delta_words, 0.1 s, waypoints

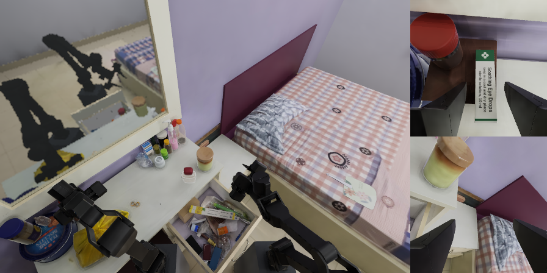R 153 742 418, -30 41 86, 55 -66 50, 64. L -526 805 313, -47 79 39, 64 0 77, 42. Camera 885, 0 77 64, 100 0 0

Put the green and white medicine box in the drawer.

R up 1 tipaway 0 open 1 L left 1 down 4 away 1 tipaway 0 close 1
